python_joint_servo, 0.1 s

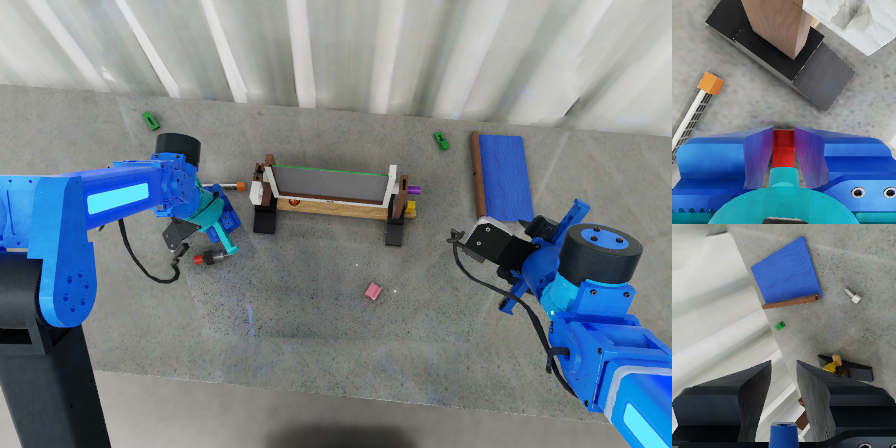R joints -1 82 31 12 -3 -69, 369 -253 185, 76 0 -64, -60 37 -71, 22. L joints 1 136 80 -22 16 -124, 443 199 15, 19 -28 -94, -84 -55 -1, 17. Camera 138 -2 750, 38 2 -92, 4 -100 0
right.servo_j([-0.012, 1.427, 0.537, 0.203, -0.047, -1.203])
right.gripper.move(0.022)
left.servo_j([0.016, 2.366, 1.393, -0.392, 0.280, -2.157])
left.gripper.move(0.017)

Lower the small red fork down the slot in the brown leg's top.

left.servo_j([0.010, 2.283, 1.360, -0.446, 0.301, -2.134])
left.gripper.move(0.002)
